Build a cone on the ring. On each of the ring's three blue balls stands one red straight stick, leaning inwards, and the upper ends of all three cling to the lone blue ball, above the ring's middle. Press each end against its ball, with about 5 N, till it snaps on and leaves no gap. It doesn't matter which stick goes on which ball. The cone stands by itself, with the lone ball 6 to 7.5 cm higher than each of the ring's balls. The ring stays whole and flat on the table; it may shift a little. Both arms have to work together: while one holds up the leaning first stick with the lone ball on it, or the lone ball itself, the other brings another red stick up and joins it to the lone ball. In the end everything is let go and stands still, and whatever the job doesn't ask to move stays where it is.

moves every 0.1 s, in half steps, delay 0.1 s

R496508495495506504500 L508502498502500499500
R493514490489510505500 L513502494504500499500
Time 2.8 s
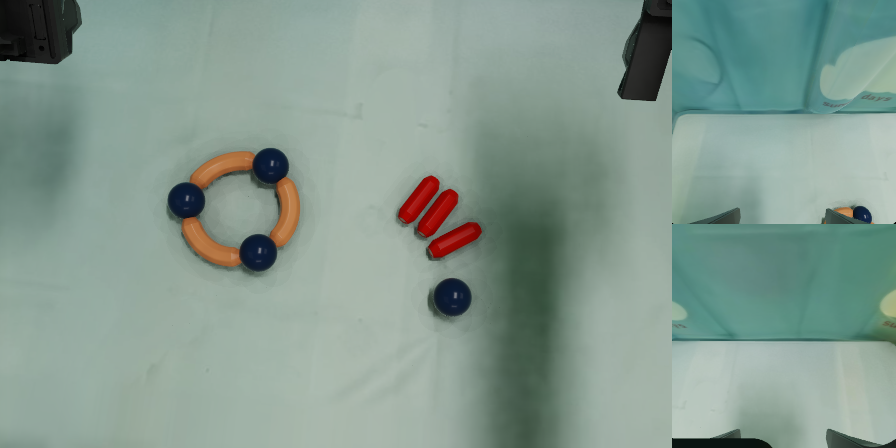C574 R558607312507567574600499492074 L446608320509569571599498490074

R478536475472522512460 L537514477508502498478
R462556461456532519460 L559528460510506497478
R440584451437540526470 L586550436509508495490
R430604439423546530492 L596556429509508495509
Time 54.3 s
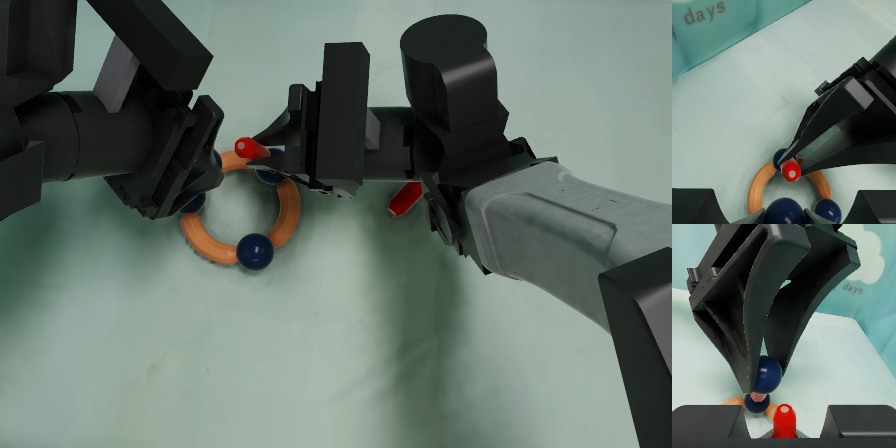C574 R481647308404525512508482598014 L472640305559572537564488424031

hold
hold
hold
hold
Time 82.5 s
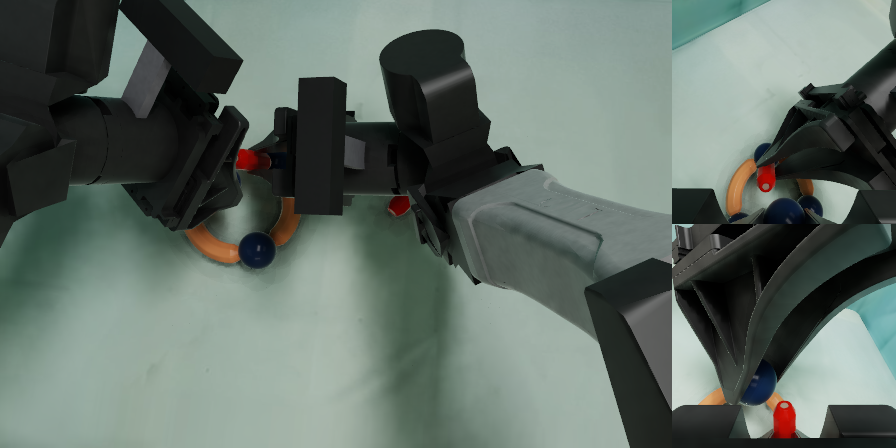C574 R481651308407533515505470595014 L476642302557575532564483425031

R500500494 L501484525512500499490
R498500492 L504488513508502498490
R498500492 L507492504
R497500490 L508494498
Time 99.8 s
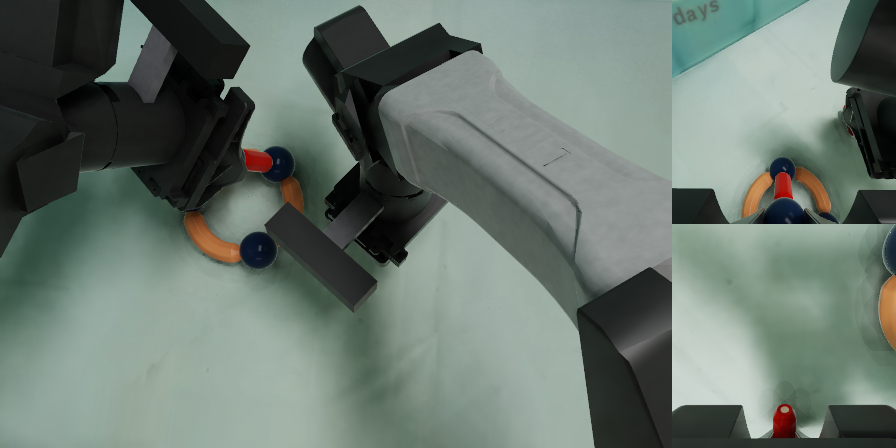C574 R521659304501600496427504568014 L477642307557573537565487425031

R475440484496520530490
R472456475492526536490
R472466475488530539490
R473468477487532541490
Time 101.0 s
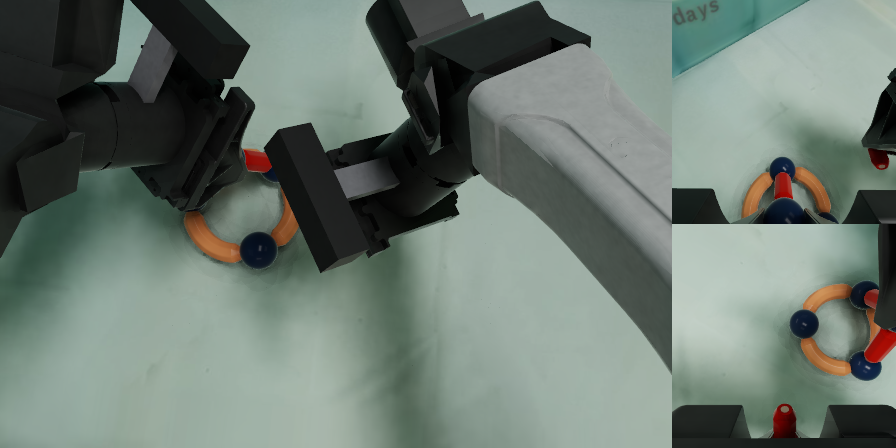C574 R509649294452587487461492592014 L477642307557573537565487425031

R460466499490532546490
R461464501492532546490
R460462505492530546490
R457460510494530545490
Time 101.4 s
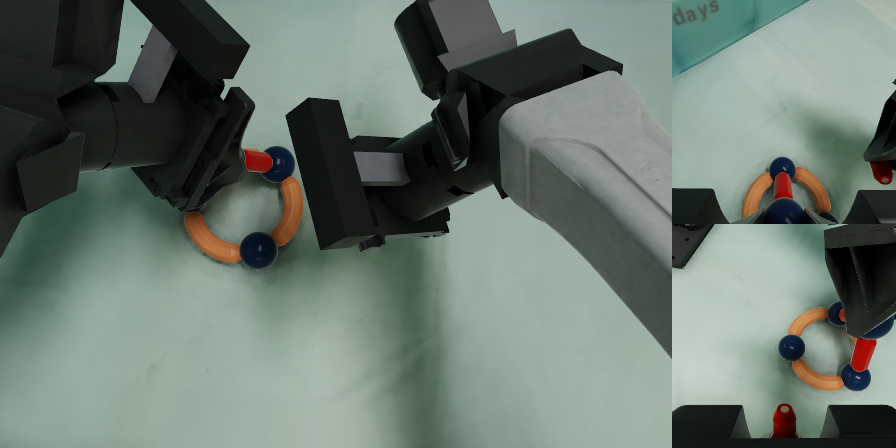C574 R504648292436576490478494597014 L477642307557573537565487425031

R456458515495530547490
R459458516495532547490
R457454518495532547490
R457450523495530549490
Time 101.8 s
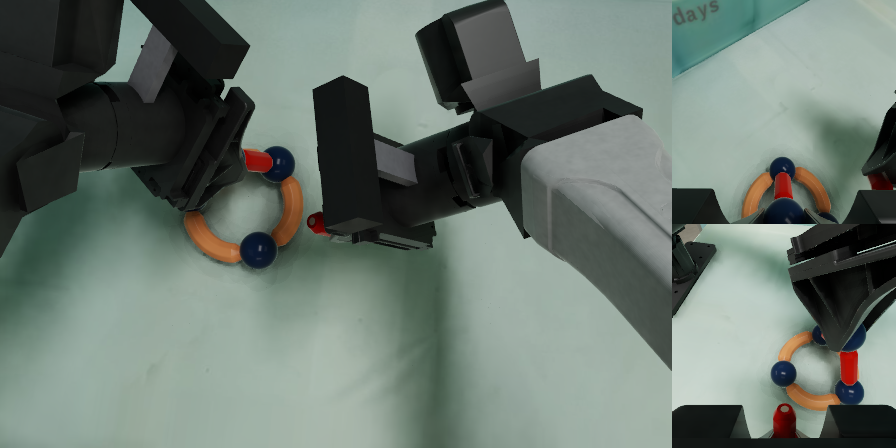C574 R499646291422562496494499600014 L477642307557573537565487425031

R456444527497530549490
R458442529498530551490
R458438529500530550490
R458434529500530550490
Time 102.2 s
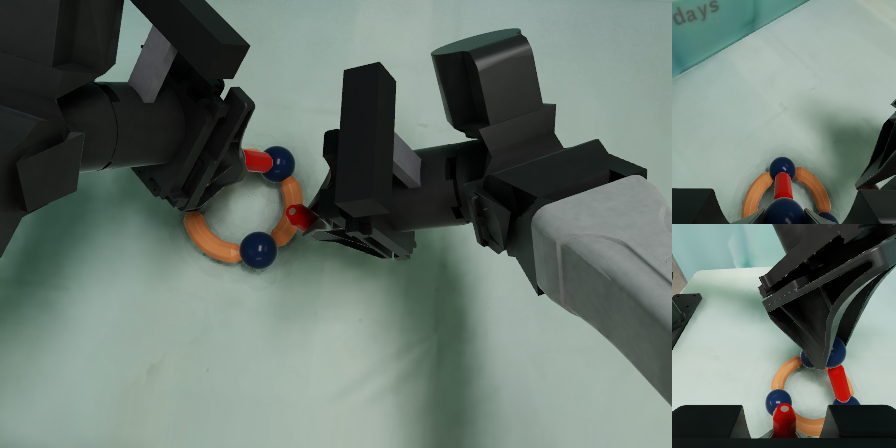C574 R493644291411546506509506599014 L477642307557573537565487425031

R460432528500530550490
R460430526502528549490
R464440519500524544490
R466452514496522538490
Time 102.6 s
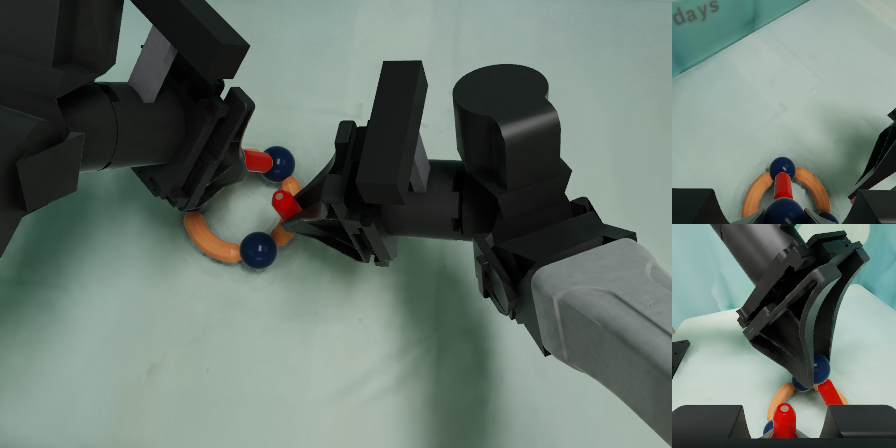C574 R488641292406529518523516596014 L477642307557573537565487425031

R470476513495518526490
R474496510494514516490
R472506512498510509490
R472512512502506506490
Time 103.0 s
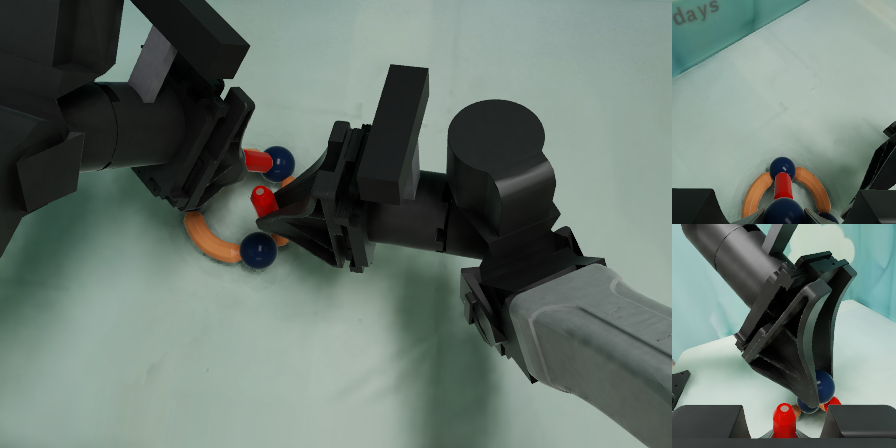C574 R484640292405519523527524593014 L477642307557573537565487425031

R476518511503506503490
R480522510505504503490
R486516510505504503490
R491514507502502501490
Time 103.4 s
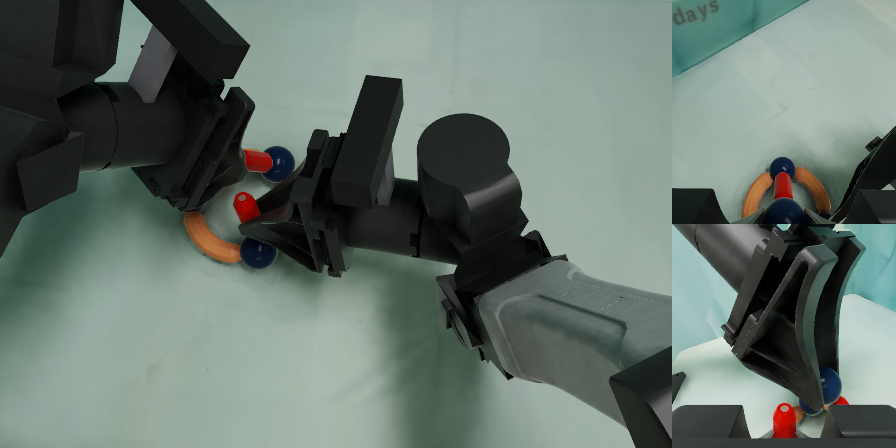C574 R480645292405519523528526593014 L477642307557573537565487425031

R497506505
R499500504
R499498504
R499498504
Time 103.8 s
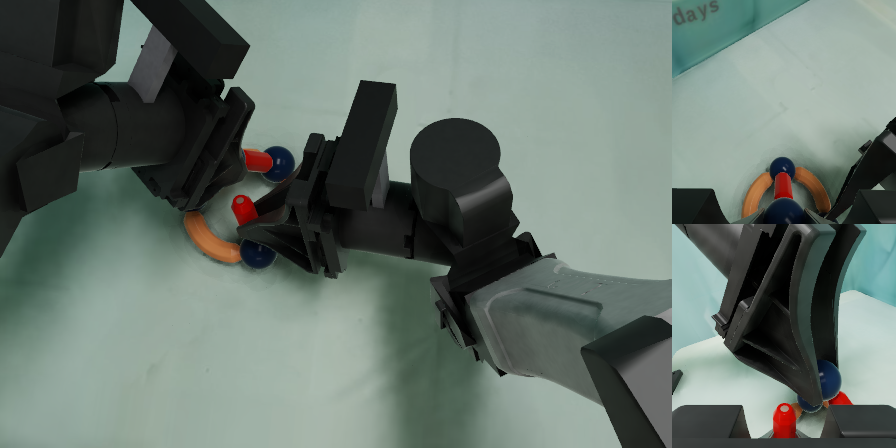C574 R479647293405520523528526592014 L477642307557573537565487425031

hold
hold
hold
hold
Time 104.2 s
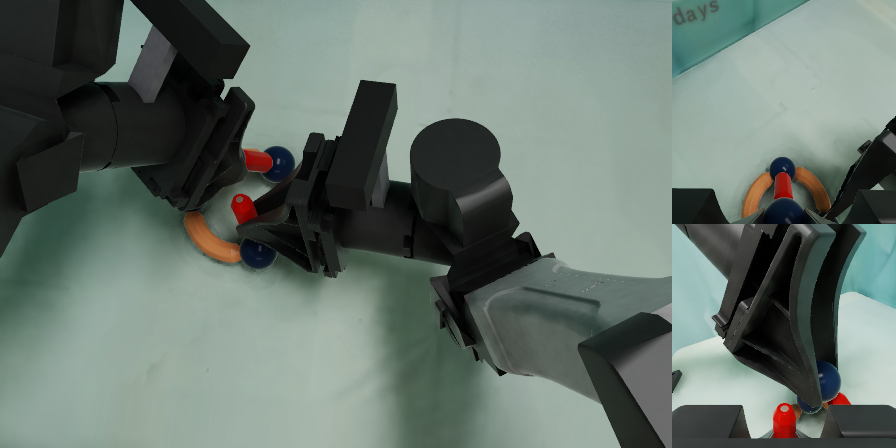C574 R479647293405519523528526593014 L477642307557573537565487425031

hold
hold
hold
hold
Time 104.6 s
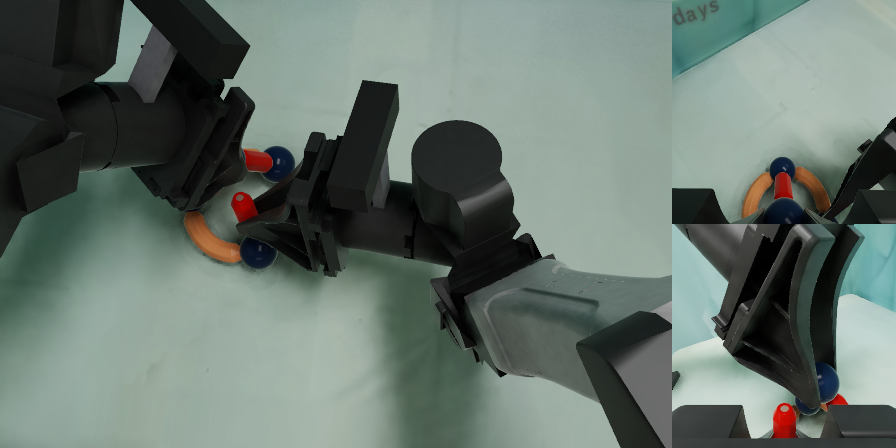C574 R479646293405518524528525593014 L477642307557573537565487425031

R499500498
R498498501
R498500499
R500502500
R500504500
R500506500501500502490
R501506498
R501506498
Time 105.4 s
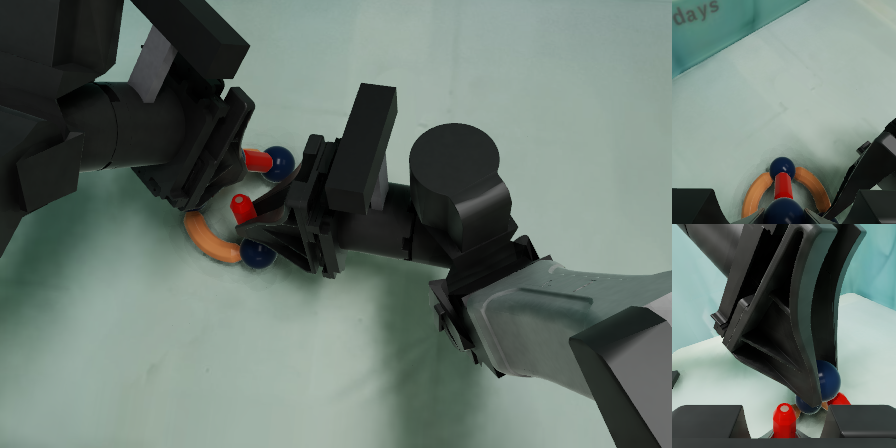C574 R479648293405518524528525593014 L477642307557573537565487425031

hold
R500500500505500503490
R505510495
R507520488502500499490
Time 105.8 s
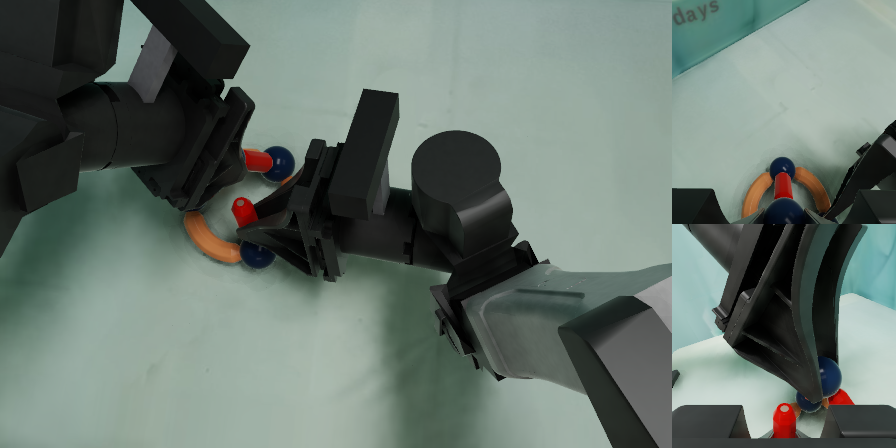C574 R479648292405517525528524593014 L477642307557573537565487425031

R507522488
R507522488493500496490
R507524488490500495490
R507524488490500495490
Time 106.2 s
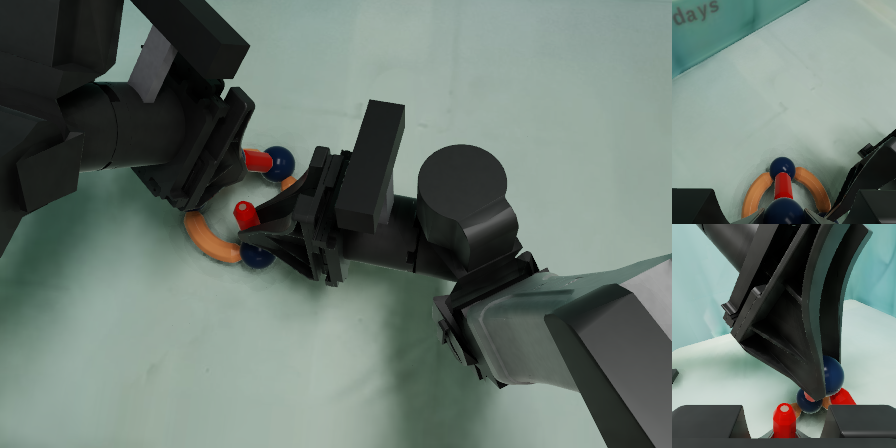C574 R479648292404515525528521594014 L477642307557573537565487425030

R506526486490500495490
R506526486490500495490
R505522490488500493490
R504520493485500492490
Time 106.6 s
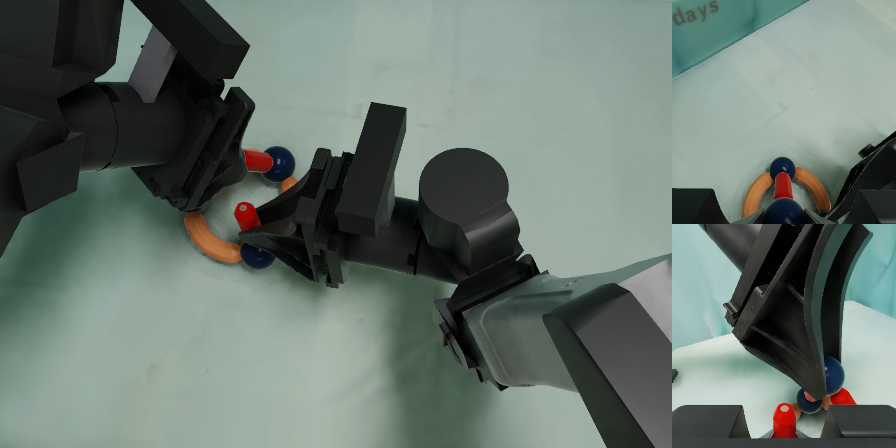C574 R479648292404514526528521594014 L477642307557573537565487425030

R503518495488500493490
R503514495488500493490
R503514495488500493490
R503514495488500493490
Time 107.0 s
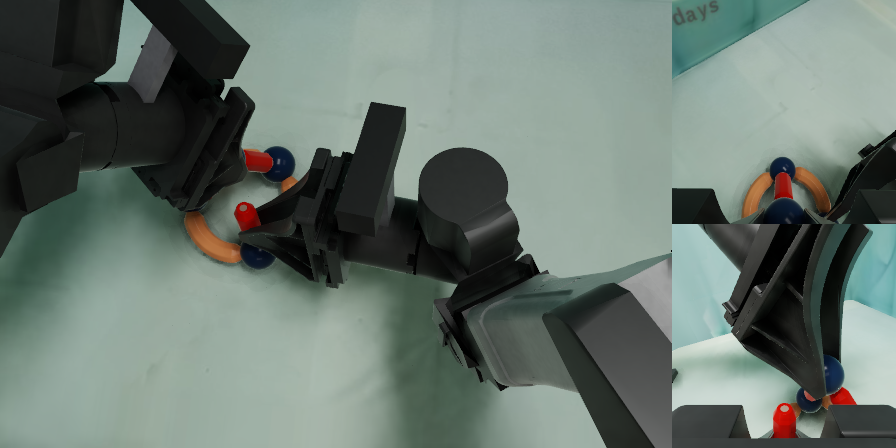C574 R479648292404514526528521594014 L477642307557573537565487425030

R503514495488500493490
R503514495490500495490
R503514495490500495490
R503514495490500495490
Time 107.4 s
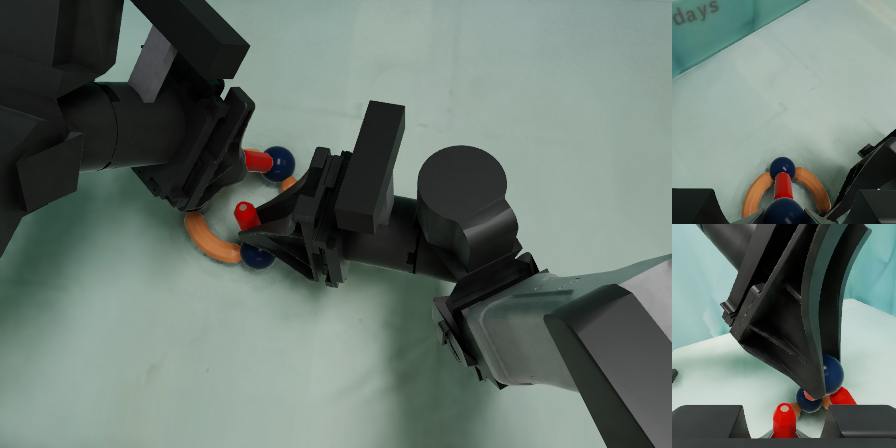C574 R479648292404515526528522593014 L477642307557573537565487425030

R503514495490500495490
R502514493493498496490
R502512493493500496490
R504512493495500497490
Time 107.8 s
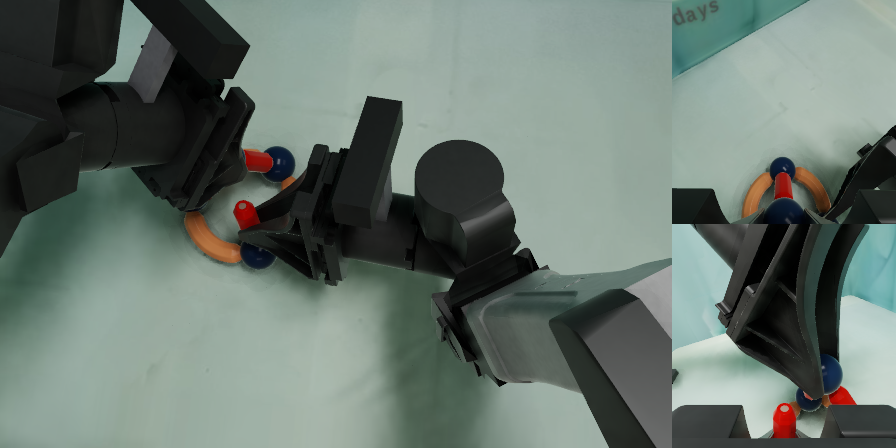C574 R479648292405516525529523593014 L477642307557573537565487425030

R502510493
R502510493
R502508493
R503508495
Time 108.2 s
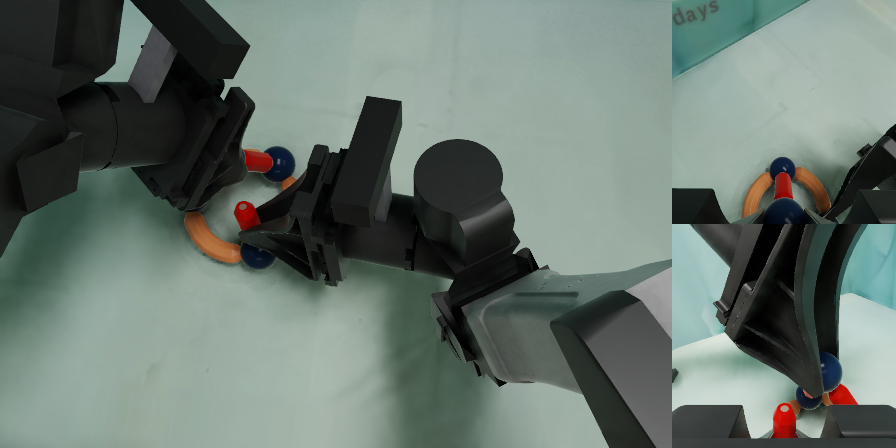C574 R479649292405517525529524593014 L477642307557573537565487425030

R503506495
hold
hold
R503504495504498501490
R505506495507498502490
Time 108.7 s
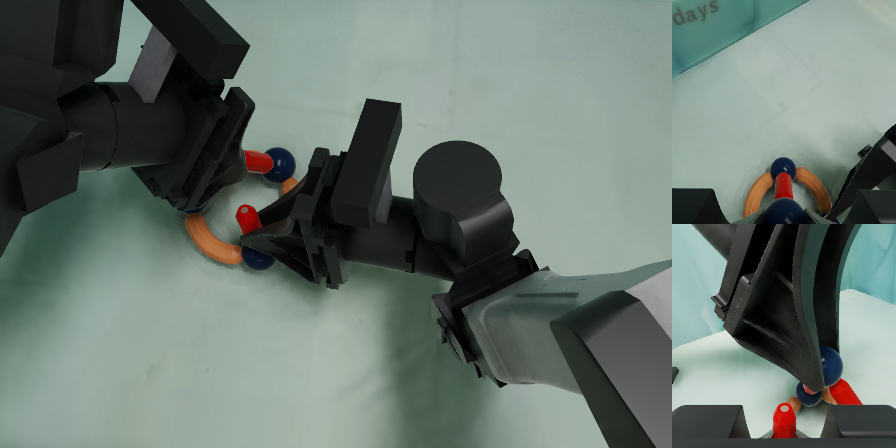C574 R480650291405518525529525592014 L477642307557573537565487425030

R504512493502498501490
R504518493498500499490
R504520493
R504520493493500498490
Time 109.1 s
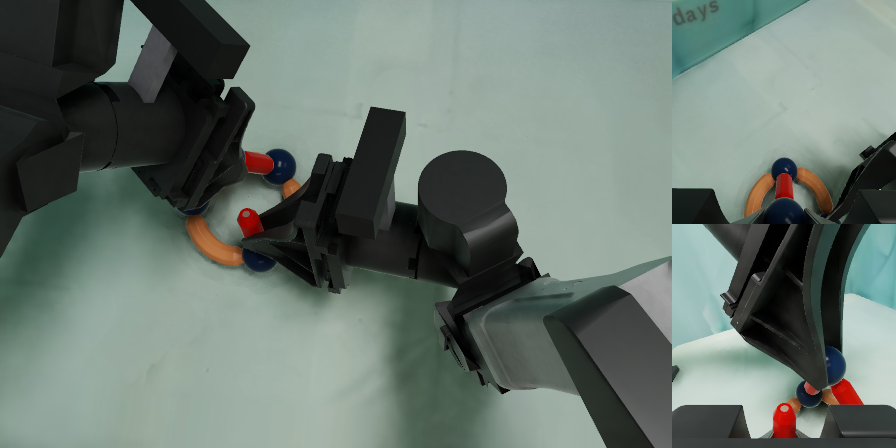C574 R480650291405516526529523593014 L477642307557573537565487425030

R504518493493500498490
R504518493493500496490
R504518493493500496490
R504518493493500496490
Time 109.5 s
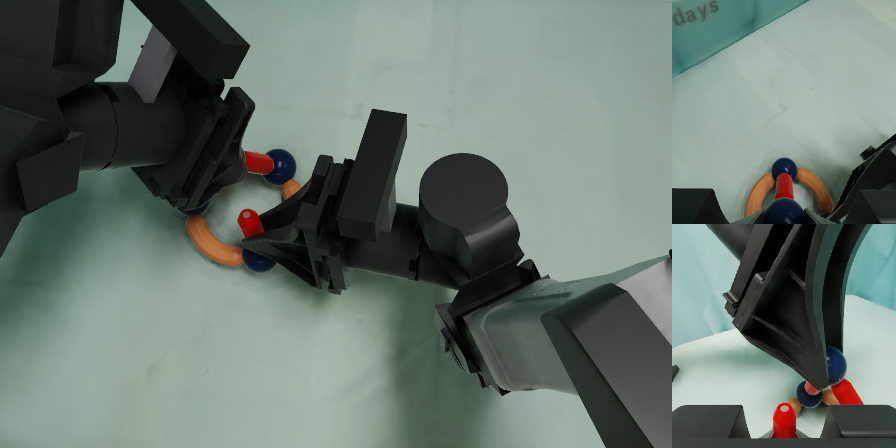C574 R480650291405516526529522593014 L477642307557573537565487425030

R505518495491500496490
R503514497491500496490
R502510501491500496490
R499504504493500496490
R499504504493500496490
R501504504493500498490
R503504503495500497490
R503504503
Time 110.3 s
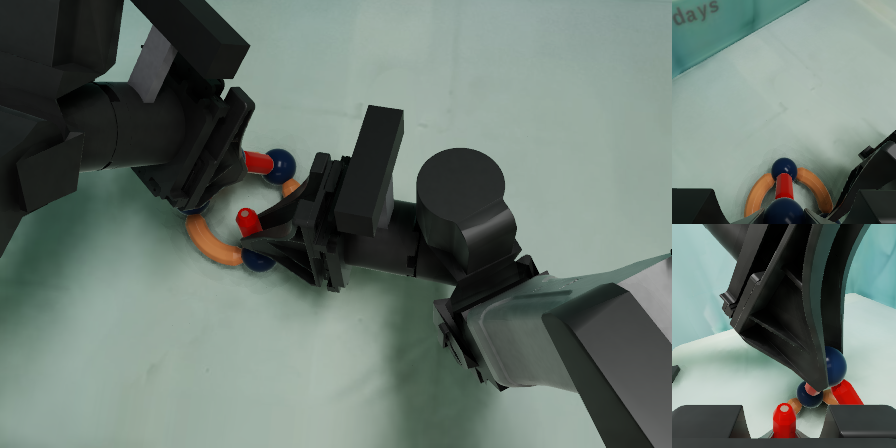C574 R480650291405516525528523593014 L477642307557573537565487425030

R502504501
R502504501
R502504501
R503504503
R503504503
R502504501
R502504501
R502504501
R503504503
R500496506
R497488511498500499490
R498484513500500500490
R496482514
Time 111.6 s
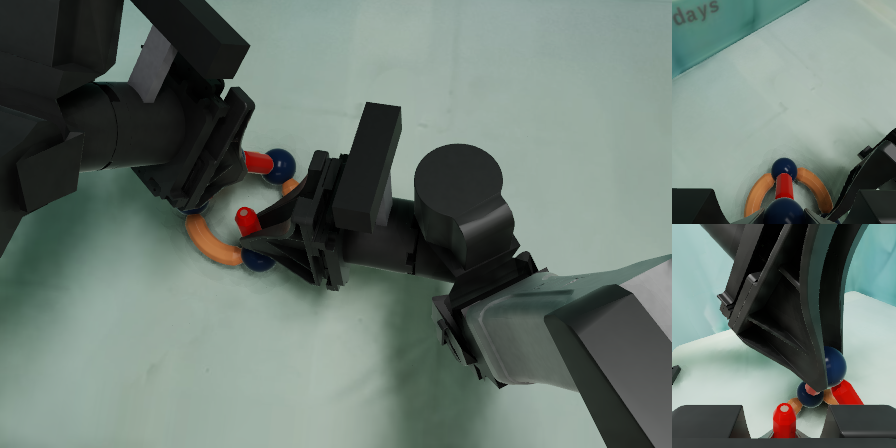C574 R480650291405517524528524593014 L477642307557573537565487425030

R498482513
R498482513
R498482513
R498482513505502503490
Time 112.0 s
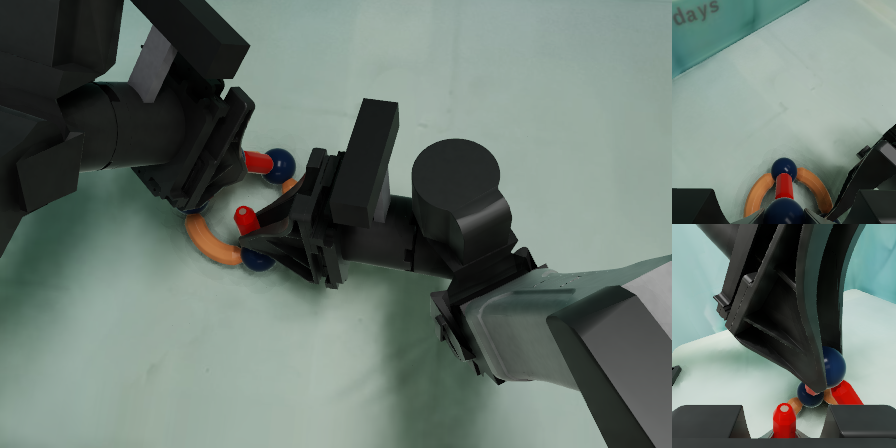C574 R479650291404518524528525593014 L477642307557573537565487425030

R498482513505502503490
R499482511507502502490
R499482511509502504490
R498484507512502505490
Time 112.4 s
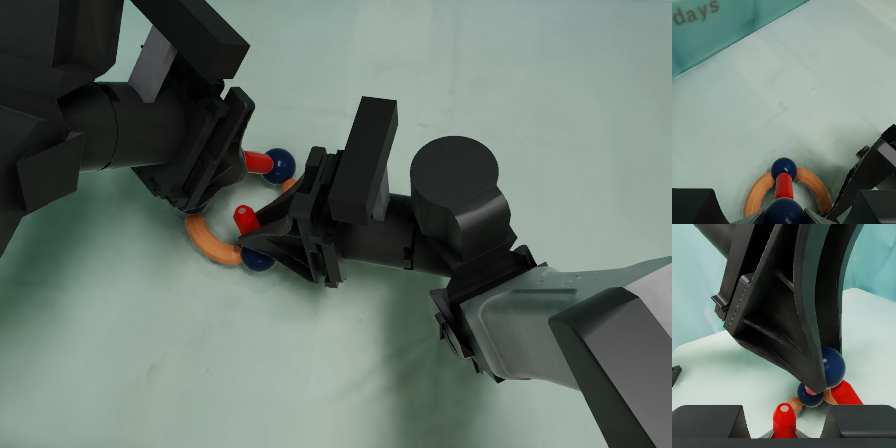C574 R479650291405519523528526593014 L477642307557573537565487425030

R499488504509502504490
R501492502507502502490
R501492504507502502490
R501492504507502504490
R502496501505502503490
R503498497502502501490
R503506497491502496490 L501500498
R505512496479502491490 L502498493
R504514499467502487490 L503494489
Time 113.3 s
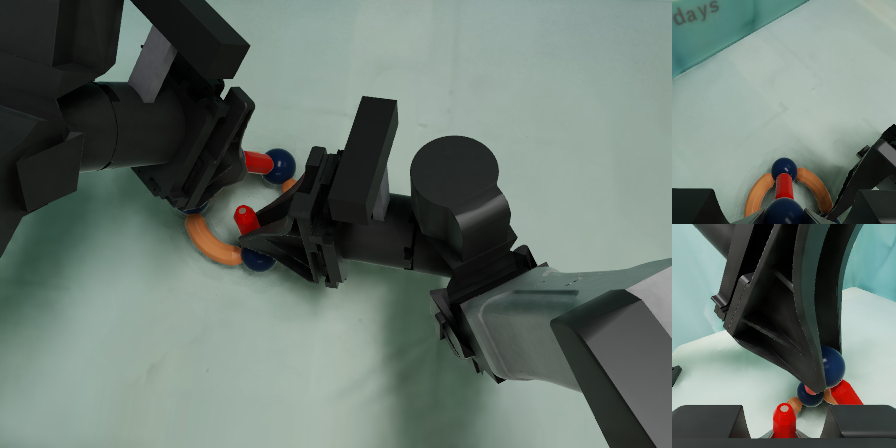C574 R479650291405519523528527592014 L477642307557573537565487425030

R502516501458502485490 L505492482
R503516503461502486490 L505492480
R503512503465502487490 L504496478
R502508501477502492490 L501504481494498502490
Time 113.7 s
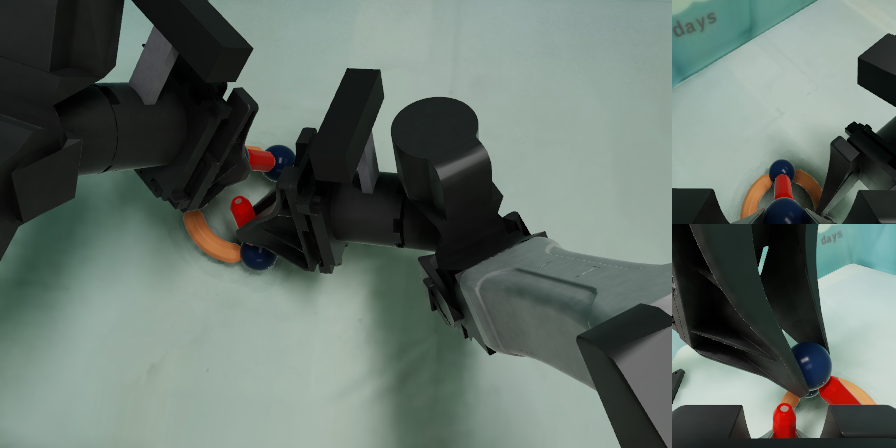C574 R479650293406529520530539587014 L478639306558572538564489424030

R502506501486502496490 L499510482492498502490
R504504499491502498490 L498512484492498502490
R504504499 L498512484492498502490
R504504499 L498512484492498502490
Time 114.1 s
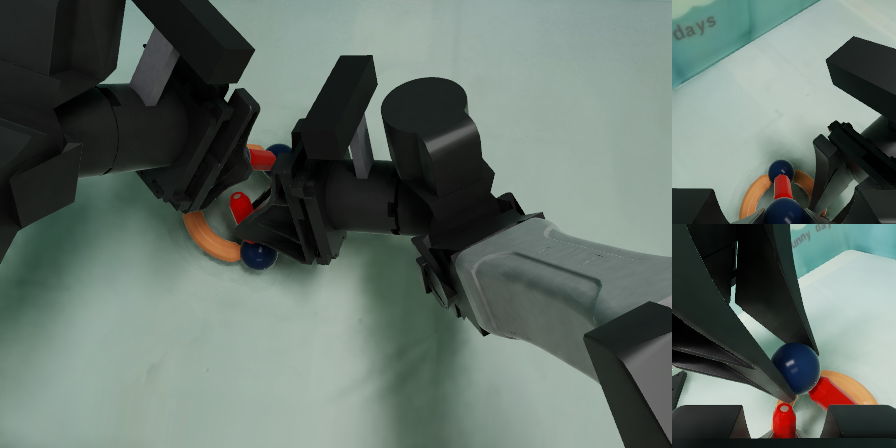C574 R479651293407532518532544584014 L478639306558572539564489424030

R504504499 L496512485492498502490
R504502501 L496510487494498502490
R502502501 L497510488
R502502501 L497508490
